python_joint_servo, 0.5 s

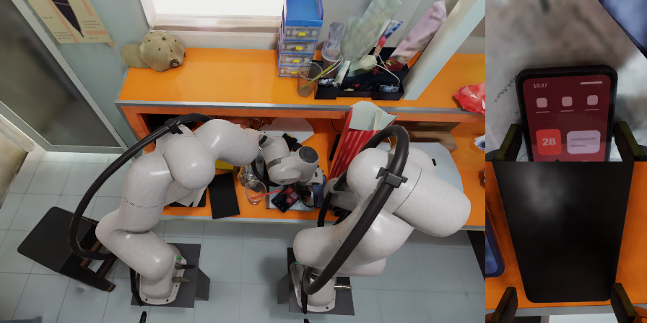R joints -7 -1 -26 -172 -15 162 -16, 228 -448 8, -15 1 -99, 0 -100 -1, 91. L joints -31 37 -30 -111 28 141 -30, 309 -232 26, 0 0 -100, -73 -69 0, 91. Camera -162 -32 1156, 48 2 -87, 4 -100 -1
right.servo_j([-0.123, -0.021, -0.453, -2.993, -0.268, 2.834, -0.287])
right.gripper.move(0.091)
left.servo_j([-0.534, 0.643, -0.525, -1.940, 0.497, 2.455, -0.518])
left.gripper.move(0.091)

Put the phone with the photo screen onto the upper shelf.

right.servo_j([-0.116, 0.022, -0.451, -2.974, -0.263, 2.853, -0.289])
left.servo_j([-0.535, 0.645, -0.525, -1.936, 0.497, 2.455, -0.518])
